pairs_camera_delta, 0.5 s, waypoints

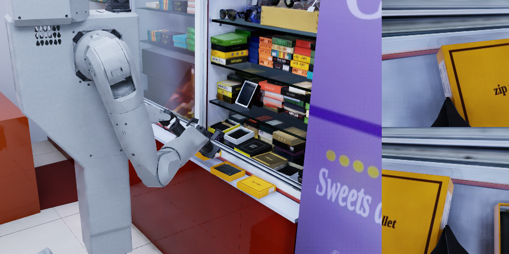R 104 137 2050, 33 48 81, 70 46 -55, 0. L 21 93 2155, 68 66 32, 36 8 -93, 0. Base. Camera 883, 0 -94 -34

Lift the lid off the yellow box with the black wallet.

R: position x=+0 y=+34 z=+13 rotation rx=+0.3 ry=-0.2 rz=+0.0 | L: position x=+0 y=+35 z=+12 rotation rx=+0.0 ry=+0.2 rz=-0.2 | base forward=+0 left=+0 turn_left=+0.0
